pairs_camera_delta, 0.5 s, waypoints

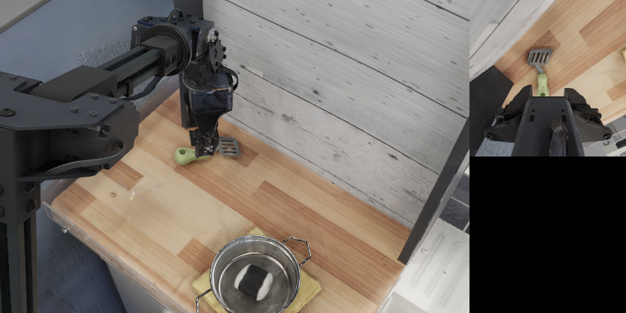R -42 -28 707, -3 61 79, 20 78 -59, 44. Camera 610, 0 -60 -80

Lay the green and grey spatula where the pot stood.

position x=-3 y=+22 z=+37 rotation rx=+0.2 ry=-0.1 rz=+0.5 grip=-1
